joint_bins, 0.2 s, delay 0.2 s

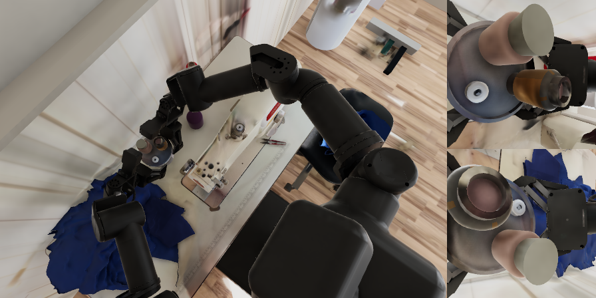R joints 101 -151 -79 -68 -42 12 49, 524 -44 96, -5 59 -81, 100 9 1, 95. L joints -38 22 -41 -82 0 32 -60, 517 12 92, 11 -72 -68, -99 -15 0, 94. Camera 202 12 951, 15 -21 -97, -80 -60 0

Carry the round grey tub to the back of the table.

132 124 128 139 130 123 131 212 126 124 126 140 127 121 130 212
